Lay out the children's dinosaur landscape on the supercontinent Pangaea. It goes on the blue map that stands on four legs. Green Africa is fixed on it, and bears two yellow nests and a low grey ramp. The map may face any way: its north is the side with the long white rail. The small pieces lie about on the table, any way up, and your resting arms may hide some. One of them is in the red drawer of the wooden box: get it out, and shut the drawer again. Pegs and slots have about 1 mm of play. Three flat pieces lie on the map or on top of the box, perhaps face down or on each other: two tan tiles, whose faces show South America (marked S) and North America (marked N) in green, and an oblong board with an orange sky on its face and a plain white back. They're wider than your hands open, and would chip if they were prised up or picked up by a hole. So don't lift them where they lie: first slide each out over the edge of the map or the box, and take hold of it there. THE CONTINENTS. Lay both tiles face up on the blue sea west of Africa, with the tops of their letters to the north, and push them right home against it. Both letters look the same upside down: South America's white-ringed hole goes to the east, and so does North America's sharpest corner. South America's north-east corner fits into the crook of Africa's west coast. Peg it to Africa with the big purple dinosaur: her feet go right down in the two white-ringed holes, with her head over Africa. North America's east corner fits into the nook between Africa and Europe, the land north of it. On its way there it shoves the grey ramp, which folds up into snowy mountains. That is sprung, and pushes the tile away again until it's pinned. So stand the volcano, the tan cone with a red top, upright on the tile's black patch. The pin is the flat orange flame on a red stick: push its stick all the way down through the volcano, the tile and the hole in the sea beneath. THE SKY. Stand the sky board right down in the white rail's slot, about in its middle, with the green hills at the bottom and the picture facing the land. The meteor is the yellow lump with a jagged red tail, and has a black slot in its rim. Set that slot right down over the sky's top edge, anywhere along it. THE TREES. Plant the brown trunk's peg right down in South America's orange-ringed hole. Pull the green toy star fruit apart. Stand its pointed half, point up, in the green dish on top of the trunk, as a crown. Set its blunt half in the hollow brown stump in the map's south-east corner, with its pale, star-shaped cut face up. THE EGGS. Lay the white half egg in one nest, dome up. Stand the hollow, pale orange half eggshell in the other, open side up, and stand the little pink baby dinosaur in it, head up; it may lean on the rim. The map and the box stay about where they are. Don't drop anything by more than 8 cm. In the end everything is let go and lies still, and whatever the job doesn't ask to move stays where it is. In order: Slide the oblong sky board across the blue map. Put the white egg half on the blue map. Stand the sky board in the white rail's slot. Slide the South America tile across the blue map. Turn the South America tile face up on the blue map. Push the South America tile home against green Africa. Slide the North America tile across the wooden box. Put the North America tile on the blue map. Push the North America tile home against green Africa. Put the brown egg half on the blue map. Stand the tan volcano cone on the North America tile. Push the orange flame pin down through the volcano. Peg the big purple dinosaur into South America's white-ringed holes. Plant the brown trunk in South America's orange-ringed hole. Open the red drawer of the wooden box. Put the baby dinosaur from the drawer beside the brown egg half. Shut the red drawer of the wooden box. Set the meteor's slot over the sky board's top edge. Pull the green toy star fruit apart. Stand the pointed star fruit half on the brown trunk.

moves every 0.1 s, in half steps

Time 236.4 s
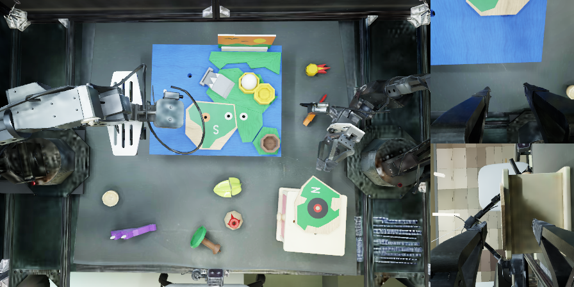C587 R563689242445501417501600501049 L458660271511599504501504400035

R504496487
R502498493
hold
hold
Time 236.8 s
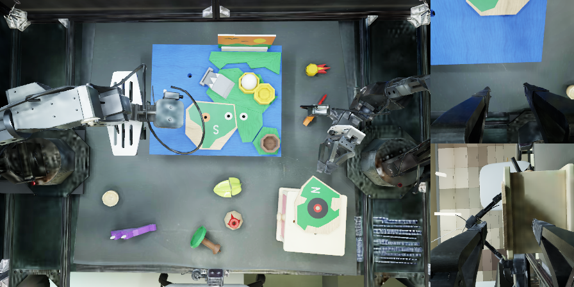C587 R563689241445500417501600500049 L458660271511599504500504400035

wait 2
R494500491
R488500481499500499500
R485498473
R483498471
